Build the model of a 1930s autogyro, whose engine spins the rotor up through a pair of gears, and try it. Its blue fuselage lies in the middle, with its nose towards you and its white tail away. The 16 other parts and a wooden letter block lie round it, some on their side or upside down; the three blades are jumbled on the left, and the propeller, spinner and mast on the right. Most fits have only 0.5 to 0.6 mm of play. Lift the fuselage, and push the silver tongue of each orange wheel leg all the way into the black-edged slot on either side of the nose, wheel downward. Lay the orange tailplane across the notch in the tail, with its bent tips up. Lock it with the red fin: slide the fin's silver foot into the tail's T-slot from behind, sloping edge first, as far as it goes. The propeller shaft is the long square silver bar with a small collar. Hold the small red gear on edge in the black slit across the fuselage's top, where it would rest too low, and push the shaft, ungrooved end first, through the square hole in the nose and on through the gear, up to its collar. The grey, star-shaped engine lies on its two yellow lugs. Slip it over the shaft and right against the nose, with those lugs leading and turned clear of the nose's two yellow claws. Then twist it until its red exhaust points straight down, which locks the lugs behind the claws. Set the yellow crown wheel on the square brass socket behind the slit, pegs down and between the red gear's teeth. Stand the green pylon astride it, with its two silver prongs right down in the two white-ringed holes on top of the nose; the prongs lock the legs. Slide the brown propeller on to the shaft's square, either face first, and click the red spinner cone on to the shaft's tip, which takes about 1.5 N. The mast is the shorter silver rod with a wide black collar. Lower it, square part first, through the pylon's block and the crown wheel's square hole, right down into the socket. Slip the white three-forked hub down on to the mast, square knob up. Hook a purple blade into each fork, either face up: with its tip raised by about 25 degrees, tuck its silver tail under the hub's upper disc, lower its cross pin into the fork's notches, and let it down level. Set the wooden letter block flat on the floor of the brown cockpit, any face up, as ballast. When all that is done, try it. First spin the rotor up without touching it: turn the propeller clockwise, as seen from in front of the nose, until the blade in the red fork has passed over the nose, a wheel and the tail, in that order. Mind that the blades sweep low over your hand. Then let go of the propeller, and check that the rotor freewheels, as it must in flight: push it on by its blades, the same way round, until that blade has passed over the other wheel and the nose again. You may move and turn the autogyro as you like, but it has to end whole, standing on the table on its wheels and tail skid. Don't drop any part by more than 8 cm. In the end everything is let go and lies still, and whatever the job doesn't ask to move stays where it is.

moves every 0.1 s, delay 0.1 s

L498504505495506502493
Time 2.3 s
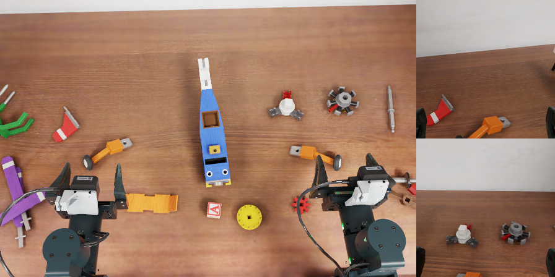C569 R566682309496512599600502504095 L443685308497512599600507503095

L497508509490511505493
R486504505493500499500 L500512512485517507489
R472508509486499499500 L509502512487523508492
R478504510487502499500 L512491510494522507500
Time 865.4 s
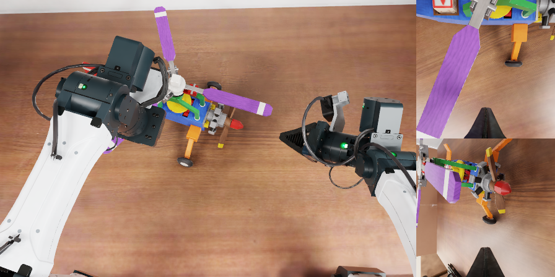C569 R538685322422550538554584501000 L470674321506596526596502470000

hold
hold
hold
hold
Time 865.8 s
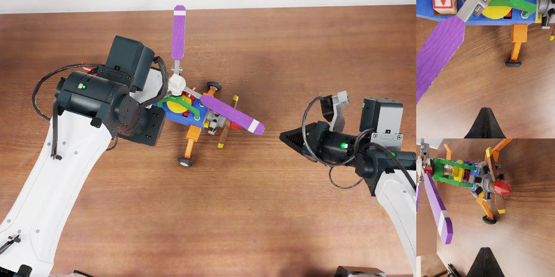C569 R538685322422550538554584501000 L470674321506596526596502470000

hold
hold
hold
hold
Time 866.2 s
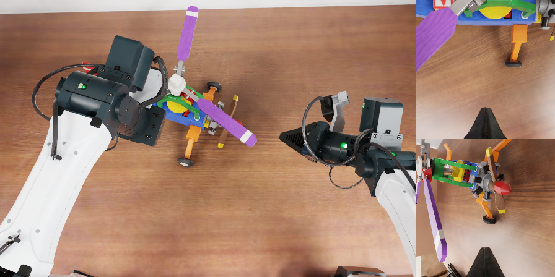C569 R538685322422550538554584501000 L470674321506596526596502471000

hold
hold
L488490514500496500500
L476479529500491500500
L470486540501488500500
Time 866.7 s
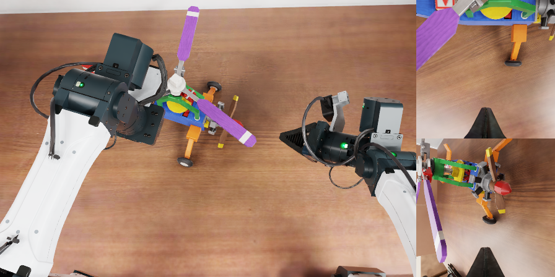C569 R538685322422550538554584501000 L469671323506596526596502473000

L470502538499489500500
L475513529496491501500
L481512523497494501500
L485514518497495500500
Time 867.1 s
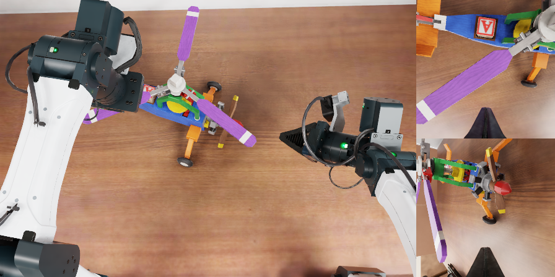C569 R538685322422550538554584501000 L460668334503596528599502485000

L487515515498496500500
L488516514498496500500
L490515513498497500500
L491515511498497500500
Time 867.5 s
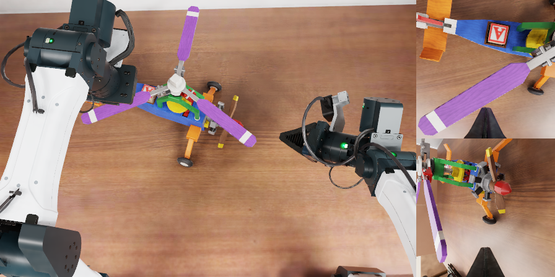C569 R538685322422550538554584501000 L457670338502596528599502489000

L491514512499497500500
L492514512499497500500
L491515510498497500500
L492516509497497500500
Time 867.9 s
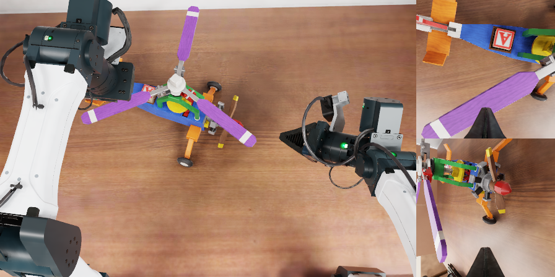C569 R538685322422550538554584501000 L455671340501596528600502491000

L493514508498498500500
L494511507
L495510505
L495510504
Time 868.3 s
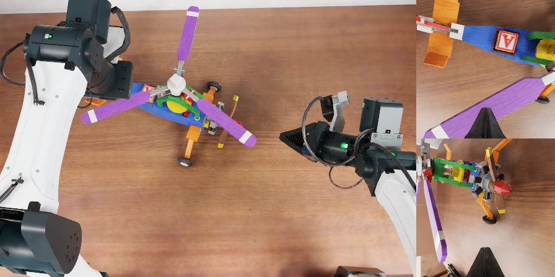C569 R538685322422550538554584501000 L455673341501596528600502492000

L495510504
L496510504
L496510503
L498508501
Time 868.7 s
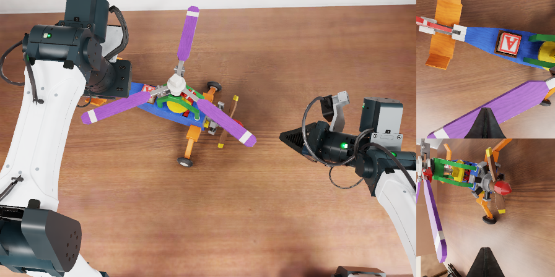C569 R538685322422550538554584501000 L454674342501596528600502493000

L499505500
L500504499
L501503499
L501503498
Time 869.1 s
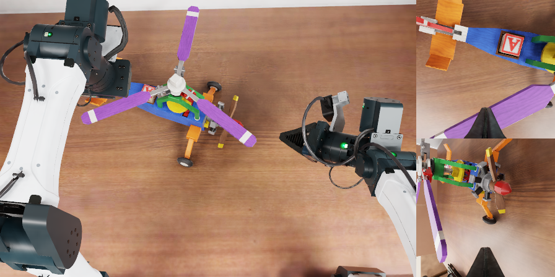C569 R538685322422550538554584501000 L453674342500596528600502493000

L500503498
L500503498
L500501499
hold
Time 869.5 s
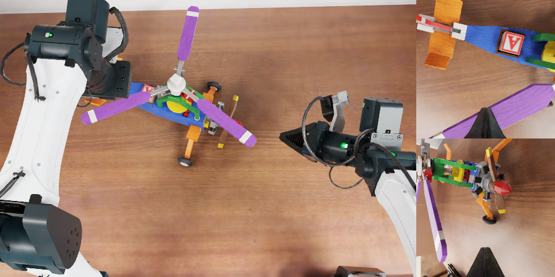C569 R538685322422550538554584501000 L453675342501596527600501493000

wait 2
L498506508500499500500
L496513516
L497521515
L499524509
